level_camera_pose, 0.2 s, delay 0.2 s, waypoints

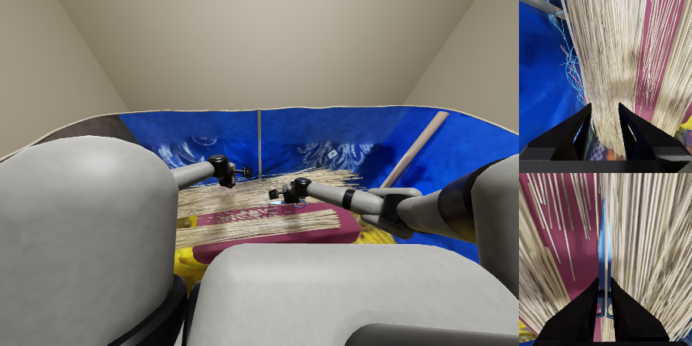R 154 668 432, -2 99 12, -9 -13 99, 18. L -141 546 458, -2 98 21, 5 21 -98, 42. Base. Camera 697, 0 72 69, 100 0 0
R538667358498599512491487599018 L465637365498598521505521402042 B500500500

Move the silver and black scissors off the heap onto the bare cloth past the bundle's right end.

R539667358498599512491487599011 L464636365498598521506521402042
